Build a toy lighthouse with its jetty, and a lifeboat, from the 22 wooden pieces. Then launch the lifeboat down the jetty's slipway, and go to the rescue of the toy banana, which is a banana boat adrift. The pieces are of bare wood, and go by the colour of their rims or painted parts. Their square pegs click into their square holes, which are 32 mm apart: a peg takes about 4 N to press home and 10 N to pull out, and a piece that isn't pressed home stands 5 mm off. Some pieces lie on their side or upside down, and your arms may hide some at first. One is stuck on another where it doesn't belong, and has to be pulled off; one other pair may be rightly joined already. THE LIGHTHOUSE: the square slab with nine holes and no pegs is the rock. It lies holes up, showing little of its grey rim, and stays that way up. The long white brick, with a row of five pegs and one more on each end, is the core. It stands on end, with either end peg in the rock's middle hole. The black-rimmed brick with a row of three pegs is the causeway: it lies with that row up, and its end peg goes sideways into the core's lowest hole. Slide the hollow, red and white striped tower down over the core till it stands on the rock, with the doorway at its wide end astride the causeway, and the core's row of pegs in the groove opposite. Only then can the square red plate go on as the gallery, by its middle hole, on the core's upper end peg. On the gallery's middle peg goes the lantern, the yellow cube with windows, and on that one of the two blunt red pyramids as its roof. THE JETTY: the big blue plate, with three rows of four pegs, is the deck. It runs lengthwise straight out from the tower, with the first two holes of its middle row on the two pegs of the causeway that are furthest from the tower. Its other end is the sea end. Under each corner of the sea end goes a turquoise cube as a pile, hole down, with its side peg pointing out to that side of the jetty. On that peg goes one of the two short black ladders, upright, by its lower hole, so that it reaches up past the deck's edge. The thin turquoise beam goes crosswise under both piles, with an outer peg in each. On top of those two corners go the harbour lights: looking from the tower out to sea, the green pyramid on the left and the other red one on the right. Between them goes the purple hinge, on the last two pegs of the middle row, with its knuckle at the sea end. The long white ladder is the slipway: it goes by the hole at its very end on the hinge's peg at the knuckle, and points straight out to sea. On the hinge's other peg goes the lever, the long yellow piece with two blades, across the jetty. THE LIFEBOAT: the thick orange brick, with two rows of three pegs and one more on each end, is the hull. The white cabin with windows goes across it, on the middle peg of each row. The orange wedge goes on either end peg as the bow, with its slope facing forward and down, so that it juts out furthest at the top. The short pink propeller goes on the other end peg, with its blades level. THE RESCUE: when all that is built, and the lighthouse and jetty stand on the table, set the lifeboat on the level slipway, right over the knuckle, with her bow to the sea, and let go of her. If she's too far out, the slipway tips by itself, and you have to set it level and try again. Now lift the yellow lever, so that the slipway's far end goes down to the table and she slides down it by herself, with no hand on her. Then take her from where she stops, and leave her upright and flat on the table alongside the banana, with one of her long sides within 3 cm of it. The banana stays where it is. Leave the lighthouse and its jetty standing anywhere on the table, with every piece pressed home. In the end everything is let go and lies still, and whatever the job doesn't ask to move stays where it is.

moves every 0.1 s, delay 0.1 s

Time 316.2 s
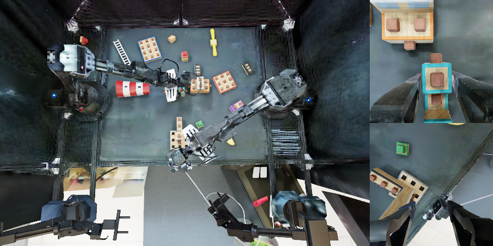C579 R510721276500600499559499419047 L495759339544590501504499400030

L494512502500500503490
L491514501500500504490
L492511503500500504490
L493510502500500504490
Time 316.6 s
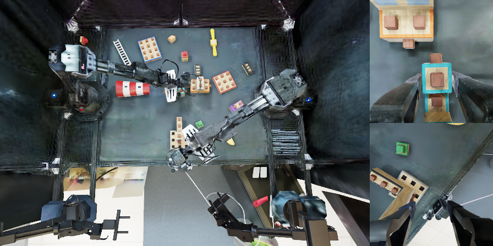C579 R510721276500600499559499419047 L495760339543590501504499400030

L494510502500500504490
L493511502500500504490
L494510503500500503490
L493510502500500504490
L493511501500500504490
L494510502500500503490
L497505502500500502490
L503497503500500499490
L501499503
L501499503
L501499503
L501500502
